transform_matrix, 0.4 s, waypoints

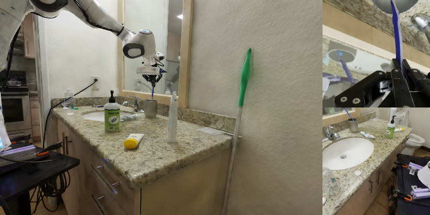R 693 -366 207, 59 14 -80, -19 98 3, 9. Camera -282 -843 221, 91 39 -15, 40 -92 4
matrix: -0.785 -0.185 0.591 0.693 -0.128 0.982 0.138 -0.366 -0.606 0.033 -0.795 0.207; gripper: 0.009

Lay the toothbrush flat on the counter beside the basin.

matrix: -0.777 -0.194 0.599 0.701 -0.132 0.980 0.147 -0.359 -0.616 0.035 -0.787 0.261; gripper: 0.000
